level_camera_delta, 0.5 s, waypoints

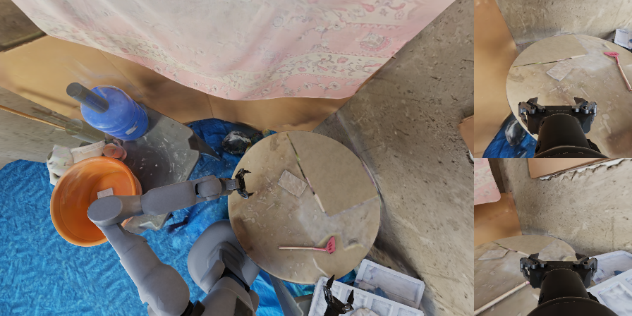R 484 982 -405, 58 27 77, 79 5 -61, 102. L 75 1007 50, 65 75 12, 16 1 -99, 101. Camera 1198, -1 98 17, 100 1 0

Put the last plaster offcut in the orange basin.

R500500500500500500500 L668563502502568512501
